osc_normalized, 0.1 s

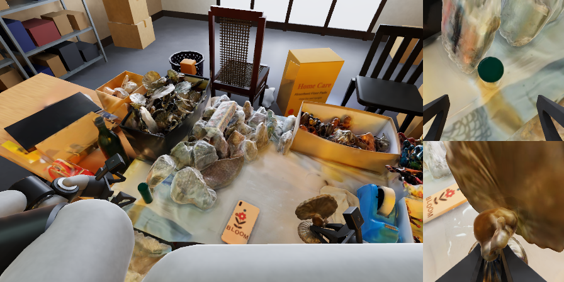R 308 -236 79, 68 60 -42, 57 -79 -21, 14. L 417 333 120, 37 -55 -75, -82 -57 1, 89. Base. Camera 65 61 695, 70 1 -72, 0 -100 -1

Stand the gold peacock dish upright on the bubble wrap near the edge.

[-0.027, 0.001, -0.027, 0.006, 0.003, 0.018, 1.00, 0.000, 0.000, 0.000, 0.000, 0.000, 0.000, -1.00, 0.000, 0.000, 0.000]
